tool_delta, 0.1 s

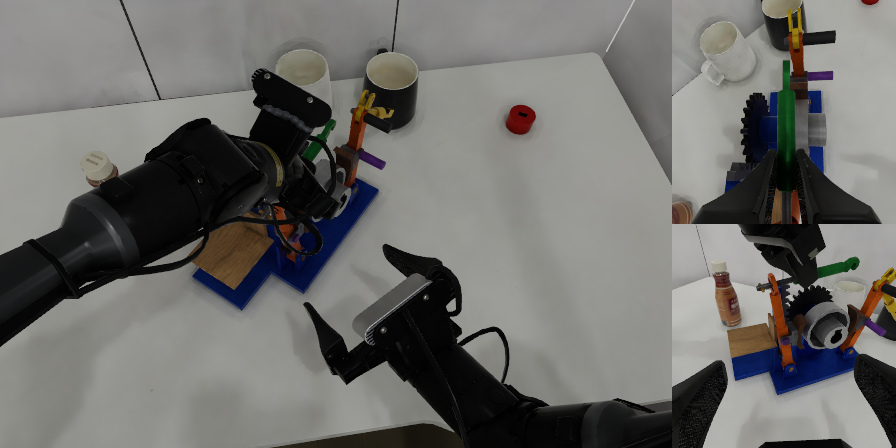R 19 520 230, -58 29 76, 79 -5 61, 99. L -46 489 353, 20 79 58, 85 15 -51, 14. Camera 687, 0 86 50, 100 0 0

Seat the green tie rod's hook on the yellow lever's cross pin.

R500500500500500500501 L508501501487503494486
